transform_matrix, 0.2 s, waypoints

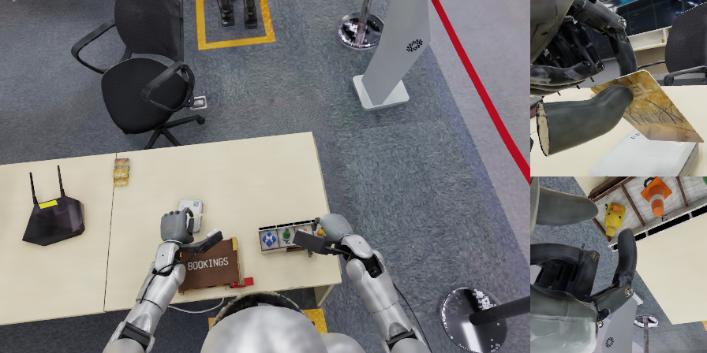R 413 -175 158, -14 31 -94, 91 42 0, 21, tips -45 149 33, -12 171 84, -19 120 31, -40 123 35, -59 115 34. L 515 227 117, 55 -14 -82, -83 -8 -55, 0, tips 46 -121 73, 39 -137 114, 16 -111 61, -1 -116 67, -23 -112 66. Camera 35 -6 1305, 46 -1 -89, -6 -100 -2
right matrix: -0.398 0.906 -0.141 0.413 0.851 0.423 0.311 -0.175 0.341 0.003 -0.940 0.158; gripper: 0.021; thumb: -0.045 0.149 0.033; index: -0.012 0.171 0.084; middle: -0.019 0.120 0.031; ring: -0.040 0.123 0.035; little: -0.059 0.115 0.034
left matrix: -0.016 -0.834 0.551 0.515 -0.987 -0.077 -0.144 0.227 0.163 -0.546 -0.822 0.117; gripper: 0.000; thumb: 0.046 -0.121 0.073; index: 0.039 -0.137 0.114; middle: 0.016 -0.111 0.061; ring: -0.001 -0.116 0.067; little: -0.023 -0.112 0.066

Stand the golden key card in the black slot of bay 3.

right matrix: -0.366 0.915 -0.173 0.416 0.806 0.404 0.433 -0.168 0.466 0.019 -0.885 0.166; gripper: 0.023; thumb: -0.044 0.150 0.033; index: -0.012 0.170 0.084
left matrix: -0.041 -0.856 0.515 0.506 -0.951 -0.124 -0.283 0.202 0.306 -0.501 -0.809 0.133; thumb: 0.045 -0.121 0.073
